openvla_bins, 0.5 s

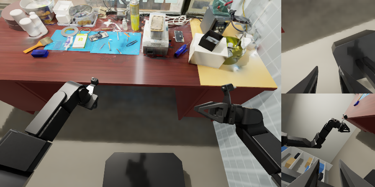R 212 57 449, -99 -13 1, 1 0 100, 35. L -245 58 634, 5 42 91, 93 32 -19, 37. Base. Camera 630, 0 -49 -87

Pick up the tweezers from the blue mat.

128 128 128 128 128 128 90 128 128 128 128 128 128 94 148 129 128
